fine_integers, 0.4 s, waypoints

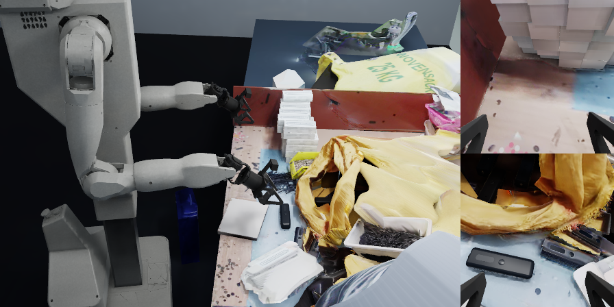R 598 -291 155, 79 -8 -61, 1 -99 14, 89. L 592 289 147, 79 6 -61, -2 -99 -12, 89. Base. Camera 260 -1684 1311, 10 82 -56, 99 -12 0
59816,-29098,15539,27115,1111,13266,8911,59244,28859,14729,-27293,1059,-13294,8935,0,0,0

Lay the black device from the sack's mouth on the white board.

59824,-29097,15550,27110,1112,13276,8911,59244,28859,14729,-27293,1059,-13294,8935,1286,-11,65
